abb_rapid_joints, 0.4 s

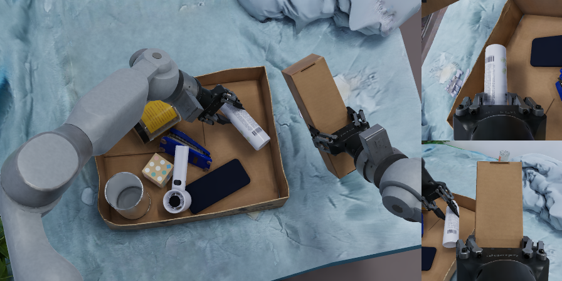R joints -30 0 -32 131 83 -21 28, 463 -293 220, 76 14 -63, 29 -95 13, 73. L joints 159 81 -82 -54 -22 -35 31, 556 -127 93, -8 -60 -79, -38 76 -53, 44. Camera 99 35 1261, 33 -7 -94, -21 -98 0
T_ROB_R: MoveAbsJ [-29.8,0.2,-31.8,130.9,83.5,-21.3,28.3], vmax, fine, tool0;
T_ROB_R: g_MoveTo 72.8;
T_ROB_L: MoveAbsJ [159.2,81.2,-82.0,-54.2,-22.1,-35.4,30.7], vmax, fine, tool0;
T_ROB_L: g_MoveTo 43.9;

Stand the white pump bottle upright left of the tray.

T_ROB_R: g_MoveTo 66.0;
T_ROB_L: MoveAbsJ [156.6,79.8,-83.8,-57.0,-23.1,-34.4,32.7], vmax, fine, tool0;
T_ROB_L: g_MoveTo 0.0;
